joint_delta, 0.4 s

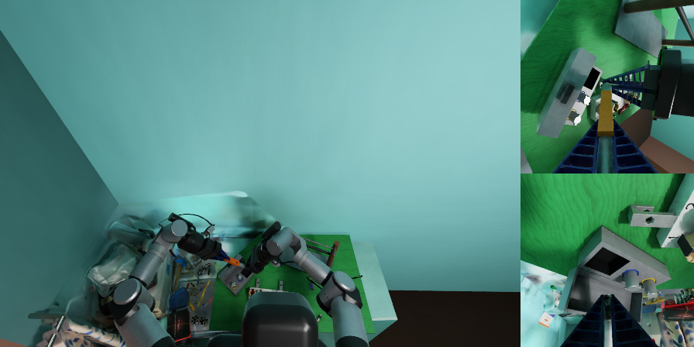R joints -72 -22 45 -67 -78 73 48, 436 94 152, 0 47 -88, -100 0 0, 9. L joints -65 66 -50 -67 126 79 80, 436 176 230, 0 -70 -71, 0 -71 70, 14. Camera -65 0 1267, 71 3 -71, 2 -100 -2

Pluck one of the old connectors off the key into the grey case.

R463540531575514519462491 L500500500500500500500486
